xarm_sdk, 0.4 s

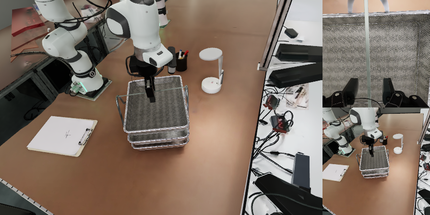R 555 -123 233, -1 0 -100, 45 -89 0, 40. Camera 874 -568 739, -37 57 -74, 90 43 -12
arm.set_servo_cartesian([555.2, -123.5, 233.2, -179.7, 0.3, 26.8])
arm.set_gripper_position(527)

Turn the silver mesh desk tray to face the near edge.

arm.set_servo_cartesian([555.6, -124.1, 234.4, -179.9, -0.2, 26.8])
arm.set_gripper_position(1)
